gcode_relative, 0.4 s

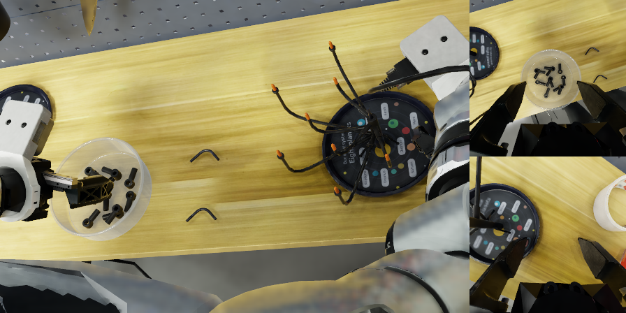R 332 -163 16, 42 24 -87, 59 -80 7, 82. L 228 240 71, 47 -9 -88, -17 -99 1, 82. Camera -15 -215 697, 37 37 -85, 15 -93 -33

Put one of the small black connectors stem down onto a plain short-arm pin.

T2 G91 G1 X1.5 Y0.2 Z0.3 A1.2 B4.0 C-6.6 S74.2
